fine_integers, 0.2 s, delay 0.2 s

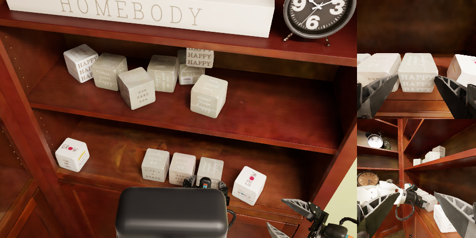R 279 -237 190, 58 81 9, 81 -58 0, 85. L 470 -87 52, 91 -17 -38, -19 -98 0, 80. Camera -112 -11 889, 72 2 -70, 3 -100 0
27868,-23710,18998,-15686,-8034,-17119,8540,47041,-8657,5158,25175,-2385,16878,8011

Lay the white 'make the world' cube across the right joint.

27858,-23690,18992,-15675,-8049,-17138,8540,43586,-8259,6583,24991,-2851,16766,7954
